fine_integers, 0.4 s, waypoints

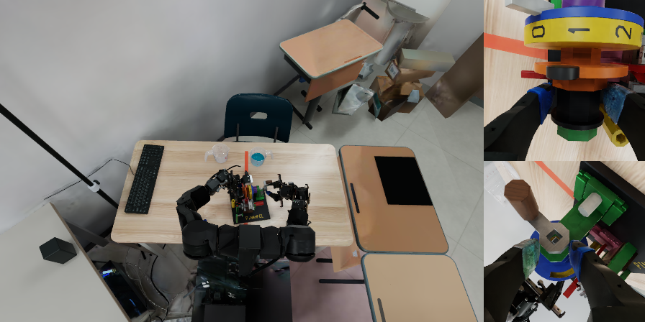R 347 -102 95, 36 74 -56, -74 -14 -66, 26. L 330 26 92, 7 -42 -90, -98 -19 2, 44. Camera -172 31 1268, 50 0 -87, 3 -100 2
34729,-10205,9512,-18513,11319,1080,2578,32965,2614,9228,21748,-17807,4742,4379

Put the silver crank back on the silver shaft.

34649,-9615,9501,-18529,11277,1029,0,33041,2648,9285,21733,-17860,4732,0
